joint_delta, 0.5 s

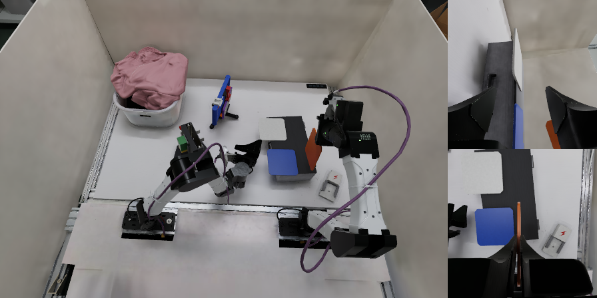R joints 1 62 77 -61 1 1, 260 -303 281, 70 0 -72, 0 -100 0, 4. L joints -66 129 53 73 -53 -88, 311 -111 102, 97 -23 -2, 1 -8 100, 75. Camera -200 26 988, 49 0 -87, 4 -100 2

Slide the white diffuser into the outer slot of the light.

R502496497501498497496 L510556531548509479500
